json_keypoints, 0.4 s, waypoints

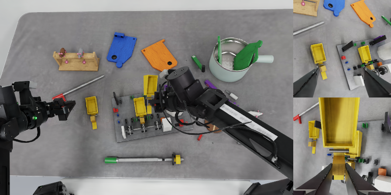R 297 4 165, 29 59 -75, 24 -81 -54, 16. L 262 270 234, 59 -38 -71, -11 -91 40, 56. Camera -1 2 866, 41 4 -91, 2 -100 -3
{"right": {"points": [261.7, -66.5, 255.3, 292.7, 18.5, 174.4, 301.3, -10.4, 155.3]}, "left": {"points": [190.3, 315.7, 318.3, 257.4, 235.1, 248.8, 266.0, 303.9, 218.5]}}

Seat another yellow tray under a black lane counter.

{"right": {"points": [278.8, -35.3, 235.8, 302.8, 10.0, 126.8, 306.8, -9.0, 121.6]}, "left": {"points": [179.7, 344.9, 310.4, 251.9, 297.3, 219.0, 249.9, 372.7, 209.7]}}
